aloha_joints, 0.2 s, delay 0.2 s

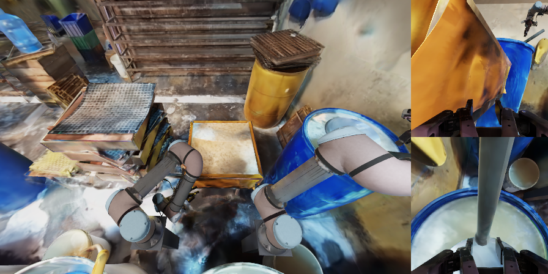R joints 21 -64 50 -77 -90 -84, 362 -910 1112, 0 0 -100, -26 97 0, 41. L joints 52 0 135 -136 117 -15, 313 107 534, 43 -90 -1, -87 -42 26, 40. Camera -109 -3 1724, 62 4 -78, 4 -100 -2
[0.916, 0.003, 2.362, -2.365, 2.040, -0.254, 0.46, 0.364, -1.108, 0.881, -1.337, -1.578, -1.458, 0.46]

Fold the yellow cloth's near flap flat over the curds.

[0.786, 0.099, 2.317, -2.556, 1.851, -0.268, 0.46, 0.364, -1.108, 0.881, -1.337, -1.578, -1.458, 0.46]
